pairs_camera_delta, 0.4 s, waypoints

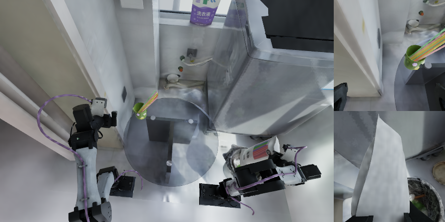R 547 213 894, 10 -40 91, 91 40 7, 16. L -289 6 823, 8 -40 91, 99 10 -4, 90. Camera 1026, 3 -52 -86

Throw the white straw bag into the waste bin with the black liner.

R: position x=+12 y=+29 z=+45 rotation rx=+0.3 ry=+3.4 rz=+1.0 grip=-5 | L: position x=+0 y=+0 z=+0
